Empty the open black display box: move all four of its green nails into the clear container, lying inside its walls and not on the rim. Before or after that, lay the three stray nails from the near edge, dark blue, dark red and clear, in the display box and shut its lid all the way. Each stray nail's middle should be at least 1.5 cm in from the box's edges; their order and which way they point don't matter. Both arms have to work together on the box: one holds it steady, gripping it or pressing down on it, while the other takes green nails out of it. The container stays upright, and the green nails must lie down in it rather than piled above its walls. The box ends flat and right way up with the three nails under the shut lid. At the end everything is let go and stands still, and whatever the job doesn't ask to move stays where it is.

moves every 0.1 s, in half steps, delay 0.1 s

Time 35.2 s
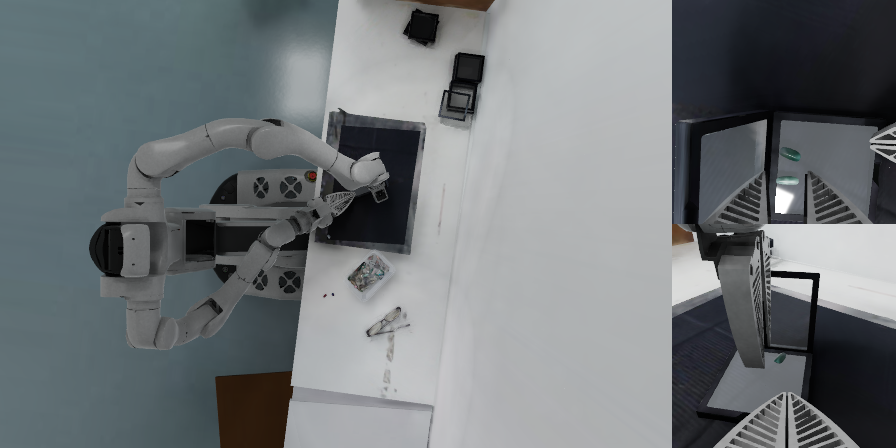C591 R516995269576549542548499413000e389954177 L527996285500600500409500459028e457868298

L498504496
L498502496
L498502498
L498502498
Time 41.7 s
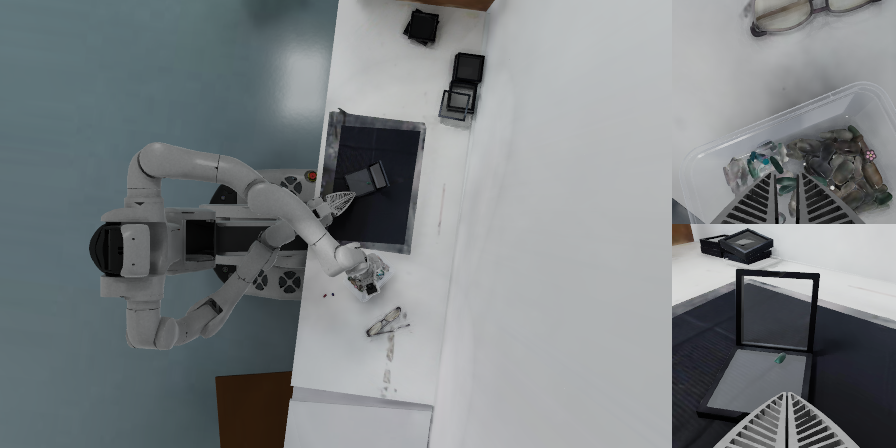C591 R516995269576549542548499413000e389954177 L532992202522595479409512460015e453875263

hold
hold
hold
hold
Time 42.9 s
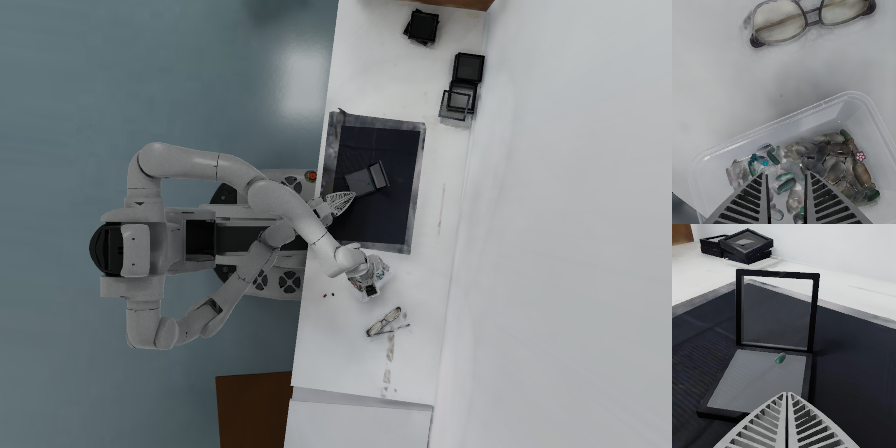C591 R516995269576549542548499413000e389954177 L531986202520595478408511462028e454871266

L504466592508506506500
L506486586508506504500
L505498576506508504500
L503498572504508504500
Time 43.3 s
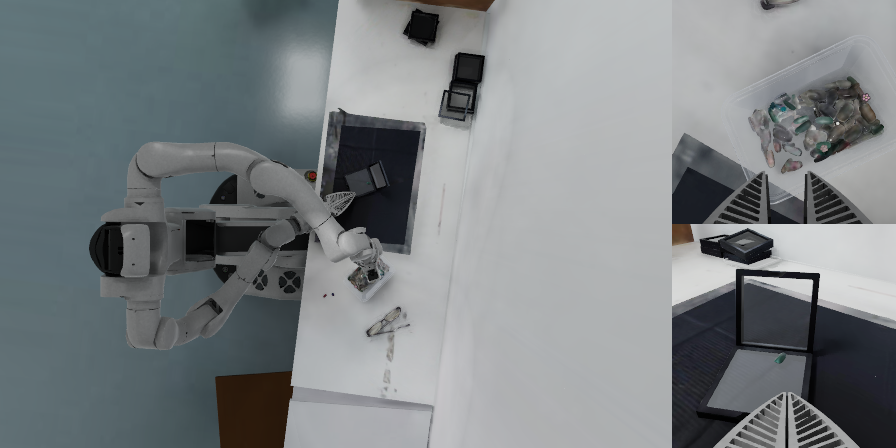C591 R516995269576549542548499413000e389954177 L530981218516597482406509467028e457866277

L503498574504508504500
L503500574506508504500
L503498574506508504500
L503498572506508504500
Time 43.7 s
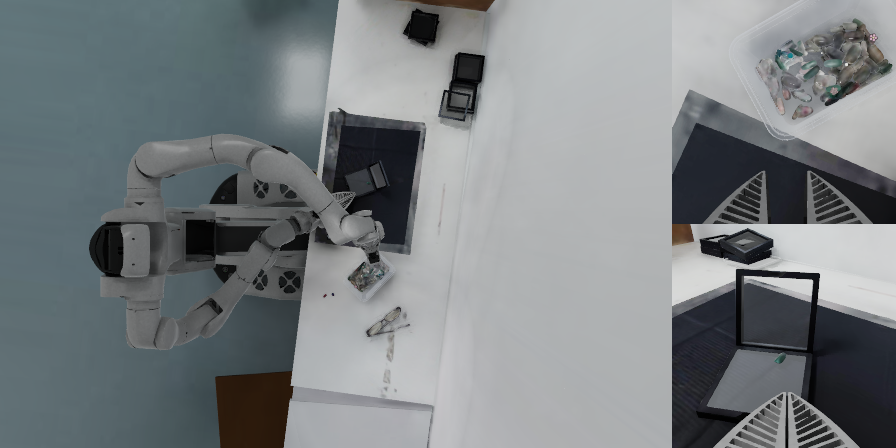C591 R516995269576549542548499413000e389954177 L530982232511598485404507473028e457864284

L503498572506506504500
L503500572506506504500e501500538
L501500574506508504500e499502540
L495508572504508506500
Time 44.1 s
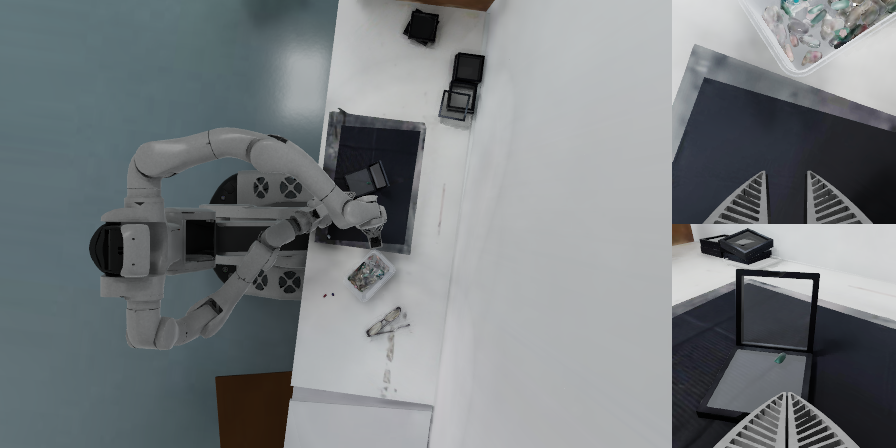C591 R516995269576549542548499413000e389954177 L530982247508599490402505479028e457862290

L497506572506508504500
L501500574506508502500
L501500570506508504500
L501502572506508504500
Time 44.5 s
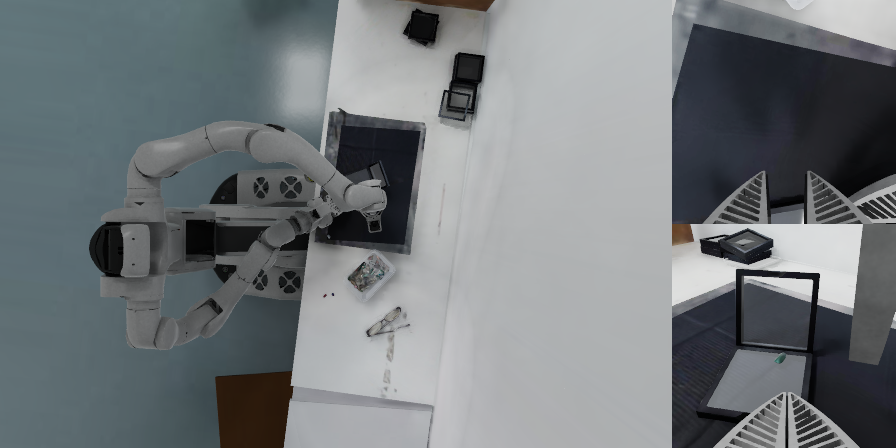C591 R516995269576549542548499413000e389954177 L529985261503600494401503485028e457863296

L503504570506508502500
L503504566506506502500
L501502542
L502514524500502500500
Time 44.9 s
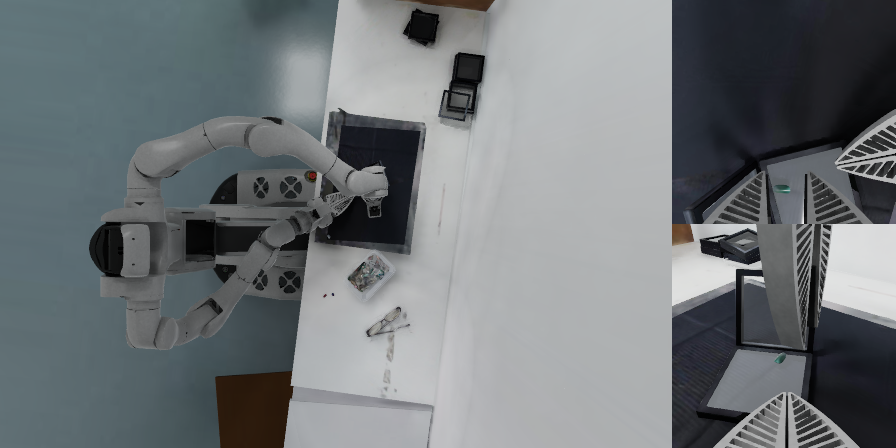C591 R516995269576549542548499413000e389954177 L529986274501600498400501491028e456863299

L502524516
L500530514502502500500
L500526512e504512488
L500520506
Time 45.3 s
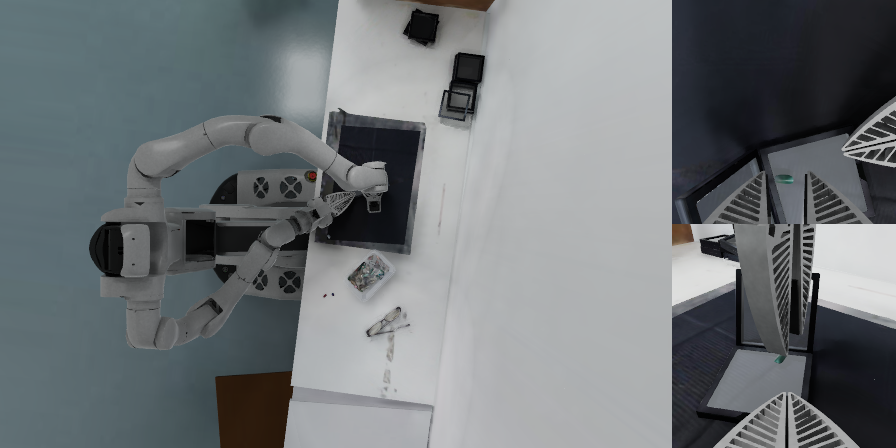C591 R516995269576549542548499413000e389954177 L529991278501600499400501492028e457865300

L504510500
L504508500
L500512502
L500512502
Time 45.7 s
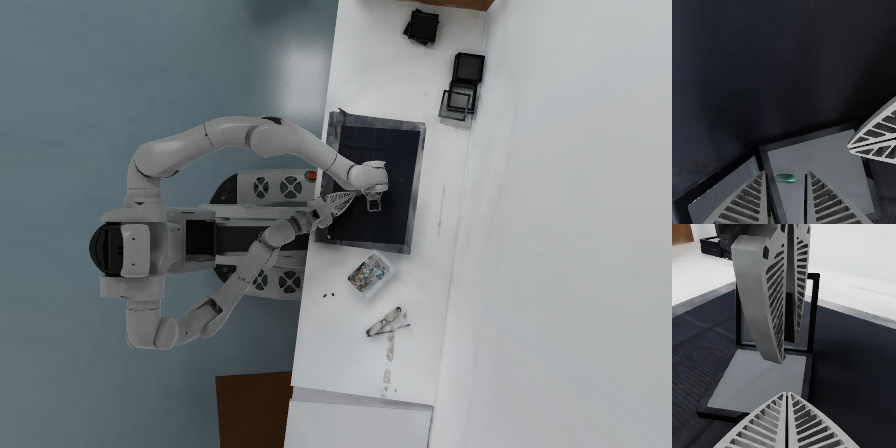C591 R516995269576549542548499413000e389954177 L529993279501600499400501492028e457866299

L500512504500500502500
L500510504e502504486
L500506500
L504496494
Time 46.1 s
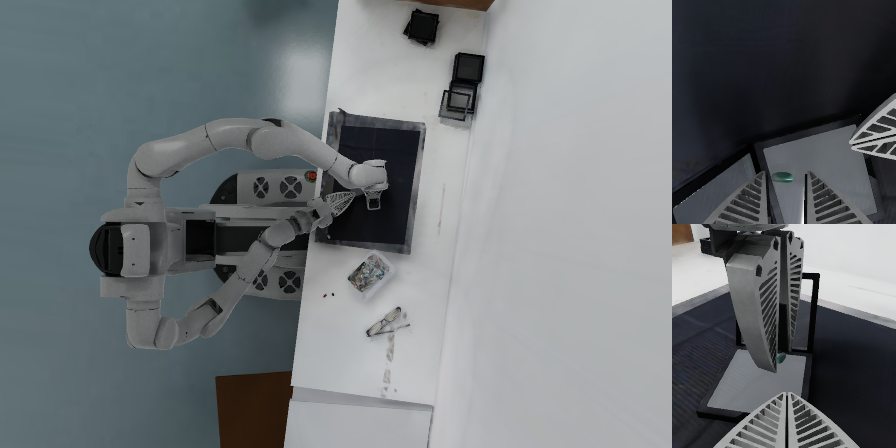C591 R516995269576549542548499413000e389954177 L529996280500600500400500492028e457868297

L504494496
L502496496
L502498496
hold
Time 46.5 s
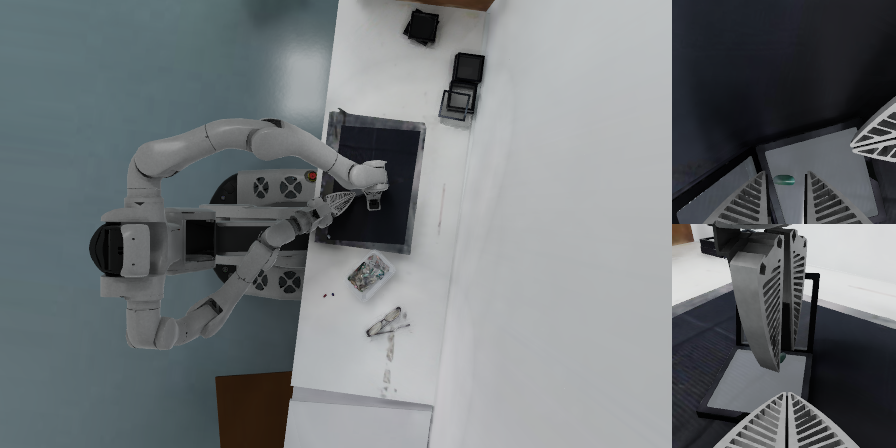C591 R516995269576549542548499413000e389954177 L529995280500600500400500493028e457867297

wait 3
L502500500
L502502498502500502500
L502504498
L498508498
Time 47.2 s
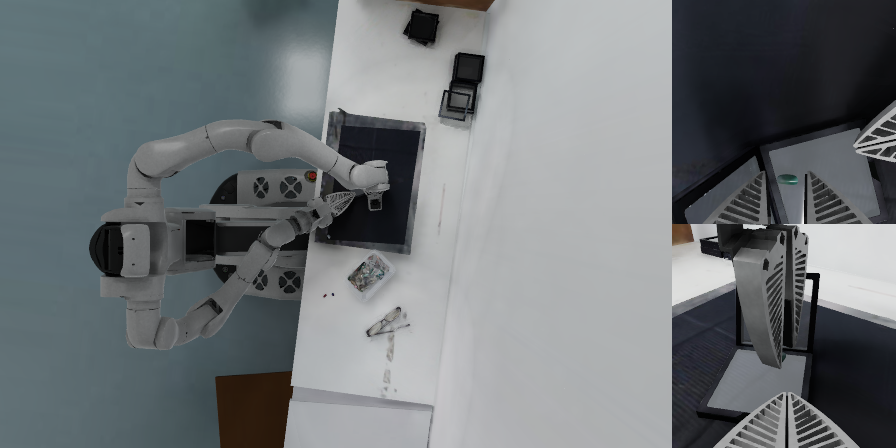C591 R516995269576549542548499413000e389954177 L530995279500600500400500492028e457868296

L496508502
L498508502
L498508502
L498508502
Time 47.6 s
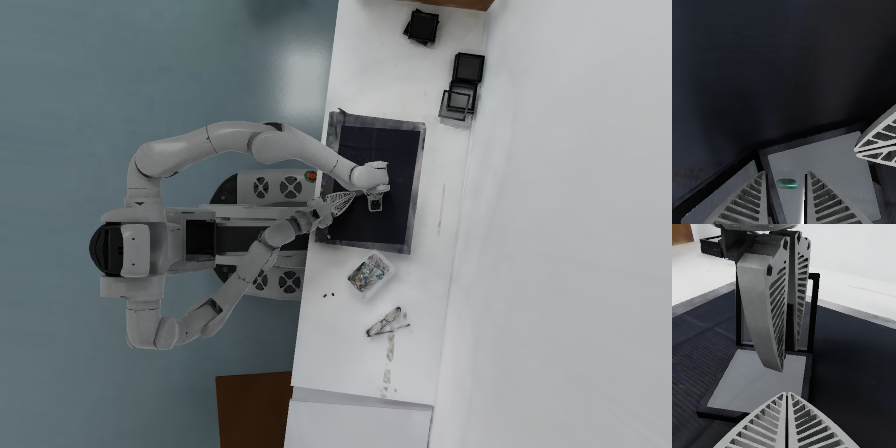C591 R516995269576549542548499413000e389954177 L530996279499600500400499492028e458869295

L498506502
L500504502
L500504502
L498504502
L498504502
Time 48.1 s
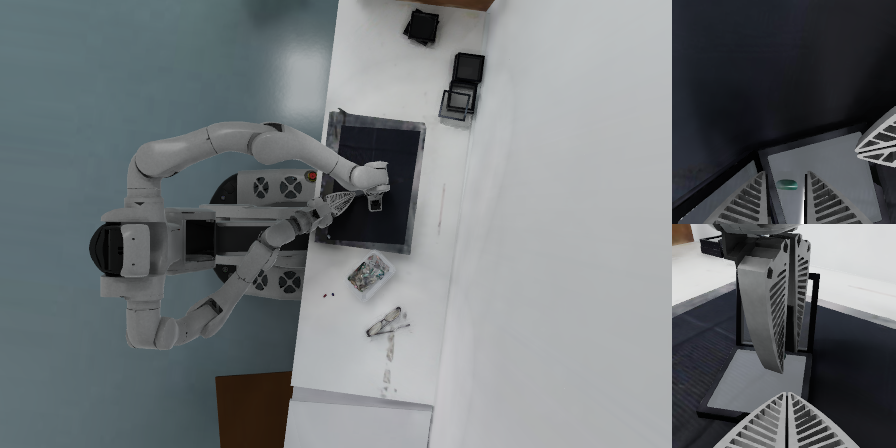C591 R516995269576549542548499413000e389954177 L530996279499600500400499492028e458869294

L498504502
L498504502
L498504502
L498504502500502500491
L498504502500502500491
L496504502500500500488
L496504502500500500495
